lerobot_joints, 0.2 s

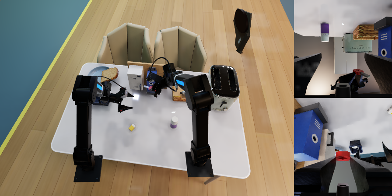R joints 17 115 74 -17 -32 -42, 432 -68 229, 28 60 -75, -90 43 1, 28. L joints -4 141 76 -16 67 81, 386 70 151, -4 -91 -41, 100 -4 1, 83. Camera -191 -28 1101, 54 0 -84, -4 -100 -3
{"right_j1.pos": 16.6, "right_j2.pos": 114.5, "right_j3.pos": 74.0, "right_j4.pos": -16.9, "right_j5.pos": -32.0, "right_j6.pos": -41.9, "right_grip.pos": 33, "left_j1.pos": -4.3, "left_j2.pos": 140.6, "left_j3.pos": 76.5, "left_j4.pos": -15.9, "left_j5.pos": 67.3, "left_j6.pos": 81.2, "left_grip.pos": 99}

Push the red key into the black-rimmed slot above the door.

{"right_j1.pos": 16.9, "right_j2.pos": 114.4, "right_j3.pos": 73.8, "right_j4.pos": -16.2, "right_j5.pos": -31.7, "right_j6.pos": -41.1, "right_grip.pos": 0, "left_j1.pos": -4.3, "left_j2.pos": 140.6, "left_j3.pos": 76.5, "left_j4.pos": -15.9, "left_j5.pos": 67.3, "left_j6.pos": 81.2, "left_grip.pos": 99}
